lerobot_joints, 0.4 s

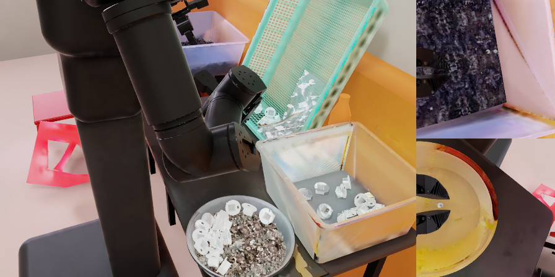R joints -15 -25 58 -105 35 25 74, 232 41 39, -23 44 -87, 88 47 0, 17. L joints -22 59 -21 -54 23 35 -44, 435 622 64, 40 -11 -91, -26 -97 0, 8. Camera -104 -782 686, 31 75 -58, 92 -39 0
{"right_j1.pos": -15.3, "right_j2.pos": -24.8, "right_j3.pos": 58.3, "right_j4.pos": -105.0, "right_j5.pos": 34.5, "right_j6.pos": 25.2, "right_j7.pos": 73.8, "right_grip.pos": 18, "left_j1.pos": -22.1, "left_j2.pos": 58.8, "left_j3.pos": -20.5, "left_j4.pos": -54.2, "left_j5.pos": 23.2, "left_j6.pos": 34.9, "left_j7.pos": -43.8, "left_grip.pos": 8}

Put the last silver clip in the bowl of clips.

{"right_j1.pos": -15.6, "right_j2.pos": -23.9, "right_j3.pos": 58.7, "right_j4.pos": -102.0, "right_j5.pos": 34.2, "right_j6.pos": 23.3, "right_j7.pos": 72.4, "right_grip.pos": 18, "left_j1.pos": -22.1, "left_j2.pos": 58.6, "left_j3.pos": -20.5, "left_j4.pos": -53.7, "left_j5.pos": 23.2, "left_j6.pos": 34.2, "left_j7.pos": -43.7, "left_grip.pos": 29}
